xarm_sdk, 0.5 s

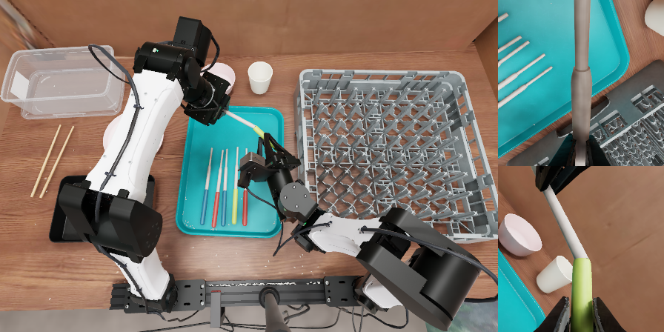R 348 -8 195, 97 26 1, 15 -60 78, 13. L 417 91 219, 21 -33 -92, 79 -50 35, 8. Camera 70 35 793, 33 0 -94, -2 -100 -1
right.set_servo_cartesian([348.4, -8.0, 195.5, 89.2, -38.3, 105.3])
right.set_gripper_position(117)
left.set_servo_cartesian([417.3, 91.4, 219.3, 159.0, 9.0, 54.3])
left.set_gripper_position(75)

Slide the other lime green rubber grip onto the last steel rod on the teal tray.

right.set_servo_cartesian([348.2, -6.2, 198.7, 87.9, -36.4, 106.6])
right.set_gripper_position(0)
left.set_servo_cartesian([415.2, 90.5, 210.0, 160.3, 10.0, 54.5])
left.set_gripper_position(0)
